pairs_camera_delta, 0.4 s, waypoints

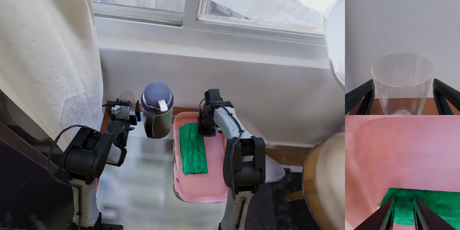R 125 65 999, -19 35 92, 1 94 -35, 28. L -188 -53 950, 8 -86 50, 100 10 1, 80. Camera 922, 5 -48 -88

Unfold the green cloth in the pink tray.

R: position x=+1 y=-8 z=-1 rotation rx=+1.2 ry=+0.2 rz=+0.4 grip=+1 | L: position x=+0 y=+0 z=+0 rotation rx=-0.4 ry=+0.1 rz=+0.1 grip=-1
